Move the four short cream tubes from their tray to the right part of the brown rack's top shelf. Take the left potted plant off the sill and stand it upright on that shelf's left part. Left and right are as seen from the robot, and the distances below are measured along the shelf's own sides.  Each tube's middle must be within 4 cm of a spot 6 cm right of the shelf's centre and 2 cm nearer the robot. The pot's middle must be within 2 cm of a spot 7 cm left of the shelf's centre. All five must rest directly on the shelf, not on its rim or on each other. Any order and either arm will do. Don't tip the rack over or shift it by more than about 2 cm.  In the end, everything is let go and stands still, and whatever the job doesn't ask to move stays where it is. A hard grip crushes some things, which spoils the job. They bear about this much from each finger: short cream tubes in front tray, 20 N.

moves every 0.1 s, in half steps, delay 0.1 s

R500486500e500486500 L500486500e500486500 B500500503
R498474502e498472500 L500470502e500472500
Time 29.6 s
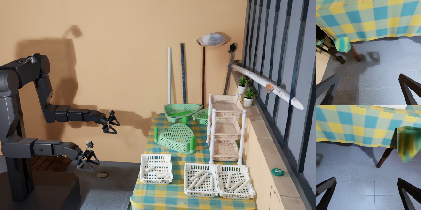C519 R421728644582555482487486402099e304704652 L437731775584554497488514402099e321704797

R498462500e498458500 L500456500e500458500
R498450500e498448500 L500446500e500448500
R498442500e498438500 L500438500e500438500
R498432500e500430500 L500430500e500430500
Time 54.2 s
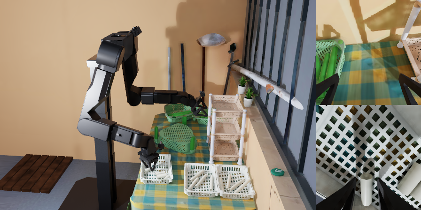C519 R494723629511599509566500425034e415658625 L584688746584554497488514402099e468663768

R498498498500496500495
R498498498500496500495
R500498498498498500495
R498498496498498502495
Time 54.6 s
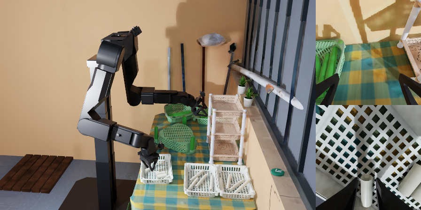C519 R494723630511599510566500425027e416658625 L584688746584554497488514402099e468663768

R498498498498496502495
R500498498500498500495
R500498500500498500495
R498498500500498500495
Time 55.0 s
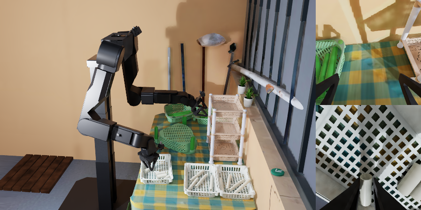C519 R494723629510599509566500425019e416658625 L584688746584554497488514402099e468663768

R500498502500500500495
R500498498500500500495
R500498502500500500495
R500498498500500500495
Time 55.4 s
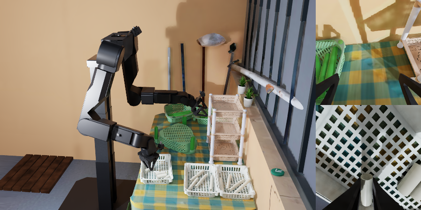C519 R494723629510599509567500426017e416658624 L584688746584554497488514402099e468663768

R500486500502500500507
R500474498
R503456496
R505440495
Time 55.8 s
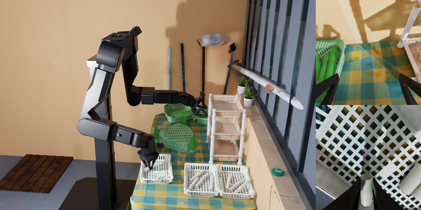C519 R493718629508599510568502427017e416658624 L584688746584554497488514402099e468663768

R518422496499500494500
R528406498501496494500
R547396502503490492500
R567388502502486488500e552468372
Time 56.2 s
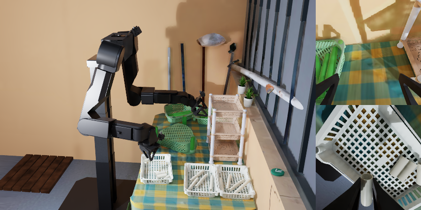C519 R496704631507599513571505429017e419655617 L584688746584554497488514402099e468663768

R572386499502484488500e572428293
R549390488493468495500
R555390505499474492500
R561390522505476489500e614410385
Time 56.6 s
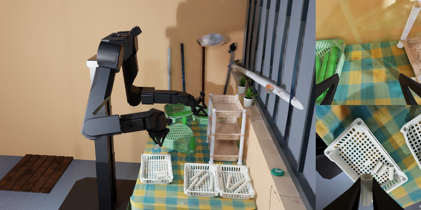C519 R510683630510598518577503437017e435643588 L584688746584554497488514402099e468663768

R554390515503476492500e612400399
R555390501499478494500
R560394512503478494500
R562398514503480492500e600410459
